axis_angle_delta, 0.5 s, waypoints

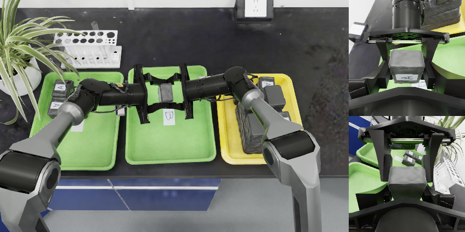R 451 49 148, 6 91 -42, 89 14 42, 53. L 435 53 180, 36 -77 -52, -90 -14 -42, 53. Camera -25 6 896, 48 1 -88, 2 -100 -1

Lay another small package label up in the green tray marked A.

right position: 0.0 -0.2 0.0; rotation: 0.08 0.54 -0.84 0.6; gripper: 7.2
left position: -0.1 0.2 0.2; rotation: 0.07 -1.00 -0.04 0.5; gripper: 1.2
